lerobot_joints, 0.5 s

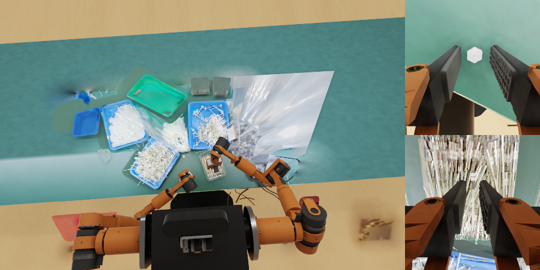R joints 137 -88 -144 -82 39 108 -138, 327 -89 51, 0 0 -100, -25 97 0, 15. L joints -83 -105 153 -99 14 109 -92, 250 73 14, 0 0 -100, 55 -84 -1, 32. Camera 76 -26 1447, 31 -1 -95, -6 -100 -1
{"right_j1.pos": 136.8, "right_j2.pos": -87.9, "right_j3.pos": -143.6, "right_j4.pos": -81.7, "right_j5.pos": 38.9, "right_j6.pos": 108.0, "right_j7.pos": -138.4, "right_grip.pos": 20, "left_j1.pos": -83.1, "left_j2.pos": -104.7, "left_j3.pos": 152.8, "left_j4.pos": -99.1, "left_j5.pos": 13.6, "left_j6.pos": 108.8, "left_j7.pos": -92.1, "left_grip.pos": 44}

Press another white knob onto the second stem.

{"right_j1.pos": 136.8, "right_j2.pos": -87.9, "right_j3.pos": -143.6, "right_j4.pos": -81.7, "right_j5.pos": 38.9, "right_j6.pos": 108.0, "right_j7.pos": -138.5, "right_grip.pos": 0, "left_j1.pos": -83.1, "left_j2.pos": -104.7, "left_j3.pos": 152.9, "left_j4.pos": -99.3, "left_j5.pos": 13.6, "left_j6.pos": 108.9, "left_j7.pos": -92.1, "left_grip.pos": 19}
